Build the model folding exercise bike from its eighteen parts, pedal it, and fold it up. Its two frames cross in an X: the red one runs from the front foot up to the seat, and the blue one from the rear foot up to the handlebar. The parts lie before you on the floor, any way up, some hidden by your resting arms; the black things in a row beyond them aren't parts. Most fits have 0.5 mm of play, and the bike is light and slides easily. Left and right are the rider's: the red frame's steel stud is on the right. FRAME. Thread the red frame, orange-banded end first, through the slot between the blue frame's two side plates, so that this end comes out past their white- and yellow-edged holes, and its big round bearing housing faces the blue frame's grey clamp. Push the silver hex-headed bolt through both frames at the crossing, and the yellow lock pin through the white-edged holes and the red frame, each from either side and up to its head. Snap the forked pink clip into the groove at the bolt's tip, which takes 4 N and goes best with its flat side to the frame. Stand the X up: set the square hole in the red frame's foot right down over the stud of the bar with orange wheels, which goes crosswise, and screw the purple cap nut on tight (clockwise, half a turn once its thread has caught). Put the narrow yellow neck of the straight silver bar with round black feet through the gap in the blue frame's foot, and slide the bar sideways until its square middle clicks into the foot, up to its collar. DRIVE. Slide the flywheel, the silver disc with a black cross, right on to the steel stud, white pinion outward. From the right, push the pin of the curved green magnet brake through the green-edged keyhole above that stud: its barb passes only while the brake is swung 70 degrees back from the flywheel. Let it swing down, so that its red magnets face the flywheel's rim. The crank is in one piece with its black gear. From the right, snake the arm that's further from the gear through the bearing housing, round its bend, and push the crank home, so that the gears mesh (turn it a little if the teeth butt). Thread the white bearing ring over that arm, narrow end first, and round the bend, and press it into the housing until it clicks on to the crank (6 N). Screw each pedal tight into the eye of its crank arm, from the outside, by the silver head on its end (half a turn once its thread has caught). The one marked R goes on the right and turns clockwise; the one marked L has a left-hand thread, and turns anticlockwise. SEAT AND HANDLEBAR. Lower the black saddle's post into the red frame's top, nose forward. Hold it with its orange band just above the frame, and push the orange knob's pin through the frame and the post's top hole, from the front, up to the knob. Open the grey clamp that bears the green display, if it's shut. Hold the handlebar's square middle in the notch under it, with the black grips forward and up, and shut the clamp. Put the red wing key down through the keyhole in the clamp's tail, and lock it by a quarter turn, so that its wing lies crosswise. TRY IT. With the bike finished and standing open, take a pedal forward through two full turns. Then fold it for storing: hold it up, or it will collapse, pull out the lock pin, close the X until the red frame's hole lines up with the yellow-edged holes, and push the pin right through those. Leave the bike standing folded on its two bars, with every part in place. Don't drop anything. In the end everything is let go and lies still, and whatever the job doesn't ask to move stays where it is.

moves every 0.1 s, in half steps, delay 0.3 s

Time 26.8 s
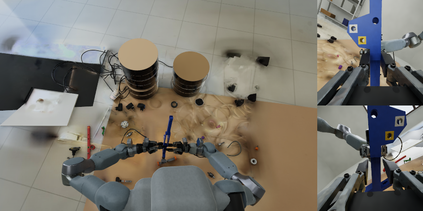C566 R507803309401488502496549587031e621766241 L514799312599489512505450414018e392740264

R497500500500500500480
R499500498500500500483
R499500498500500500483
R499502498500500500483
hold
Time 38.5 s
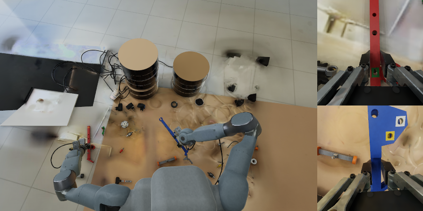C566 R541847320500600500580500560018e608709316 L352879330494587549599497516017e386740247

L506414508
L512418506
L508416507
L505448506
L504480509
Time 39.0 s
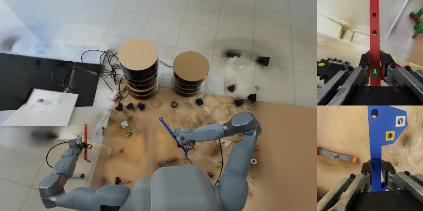C566 R541847320500600500580500560018e608709316 L352863329494587549599498516017e380727241

L505498504
hold
hold
L498498504
L498498504
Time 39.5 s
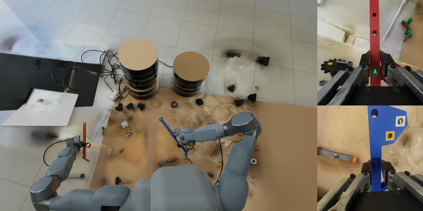C566 R541847320500600500580500560018e608709316 L353855330495587549599497516018e377719239

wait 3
L526506508500506497490e501504504
L603522520497522492490e505514516
L706538535494544489490e509524536
L801536544494566485490e515530556
L706516528496544488490e512520539
L723496517500552490490e513514548
L782482498502578496490e518510571
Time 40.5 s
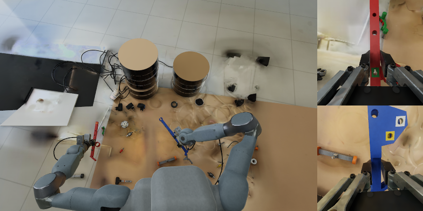C566 R541847320500600500580500560018e608709316 L379860334508589546600494494018e378721243

L737480499502556489490e518512557
L720462483505558494490e518502561
L721452454511580504490e523488578
L769428435513592498490e532484596
L702430429514578502490e530474583
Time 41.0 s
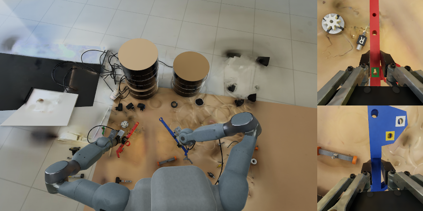C566 R541847320500600500580500560018e608709316 L438859337535587534583488445018e383725258

L624448435512558506490e523472560
L571466454508534504490e514480535
L527486480503514500490e505490514
L507498492
hold
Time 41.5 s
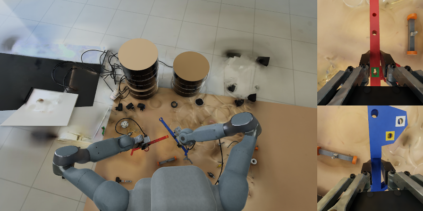C566 R541847320500600500580500560018e608709316 L485845323548586517535499406018e388721275

hold
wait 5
R497498500504500495490
R496498501507500490490
R489496496511498484490
R487494492513498480490e438504527
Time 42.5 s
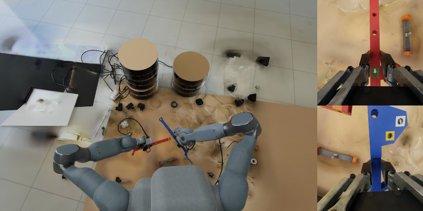C566 R541847320501600501580499559018e607709316 L487844321548586515531500405018e389720277

R483492490516498478490e423512528
R487490492520498473490
R488492491516498475490
R484496489514498479490
R489496498512500483490e452534503
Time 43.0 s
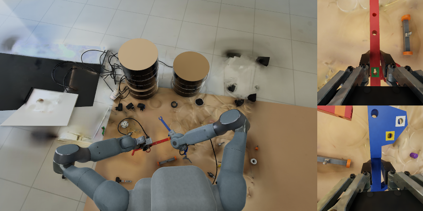C566 R540845321518597514579477557018e594711321 L487844321548586515531500405018e389720277

R489498496508498487490e463530500
R495500496504500492490
R494500499
hold
hold
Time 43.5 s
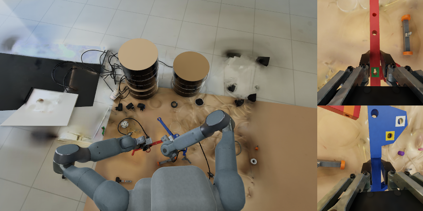C566 R539844320534591524573459554018e581718323 L487844321548586515531500405018e389720277

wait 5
R496500495
R494500495501500502490
R490500493
R488500494
R491504494
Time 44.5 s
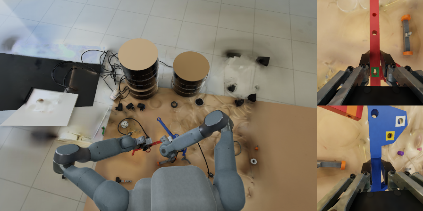C566 R538844320534591525573458554018e579719323 L487844321548586515531500405018e389720277

R496508498
R499508498493500510490
R496508498486500521490
R503502500482500523490
R500500500482500523490
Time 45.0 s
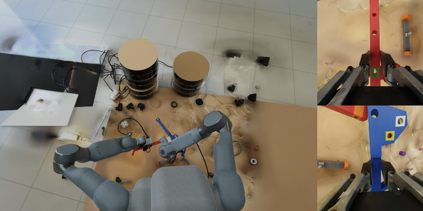C566 R536845319532591524574460554018e579719323 L487844321548586515531499405018e389720277

R500500500484500525490e576484481
R499500498484500525490e572486479
R498500497482502523490
R496498498482500523490
R494498502491500514490
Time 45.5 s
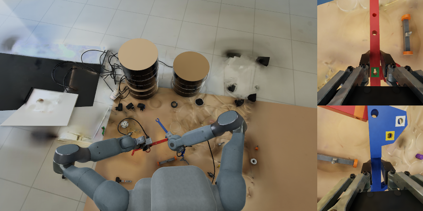C566 R535847318512599509579485559018e595715320 L487844321548586515531499405018e389720277

R495496504
R486496498e478484514
R484496495e472482516
R493498498
hold
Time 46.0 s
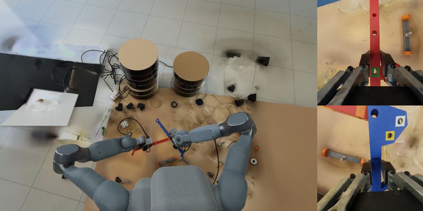C566 R533847317499600500580501559018e604712317 L487844321548586515531500405018e389720277

hold
hold
R473498490
R448498481
R434498479
R437500482
